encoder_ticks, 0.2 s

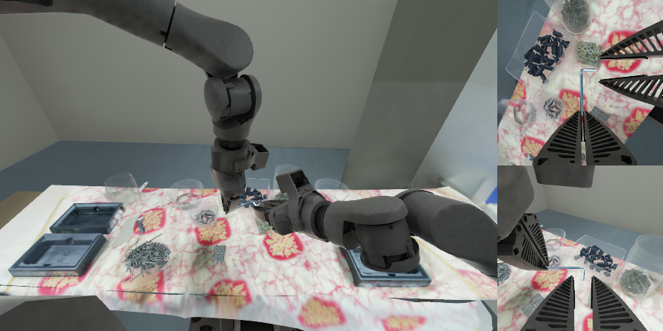R joints -79 -57 -27 -156 90 -46 -57, 183 -16 145, 71 41 -57, 50 -86 0, 29. L joints -41 21 125 -109 -140 61 32, 181 80 140, 18 10 -98, -85 -49 -20, 3. Base. Camera -233 26 557, 84 -1 -54, -1 -100 0
1155,1403,1738,275,3067,1521,1395,29,1587,2286,3468,809,452,2737,2413,3,0,0,2048

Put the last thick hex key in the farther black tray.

1172,1427,1704,305,3034,1515,1405,31,1587,2286,3468,809,452,2738,2413,0,0,0,2048
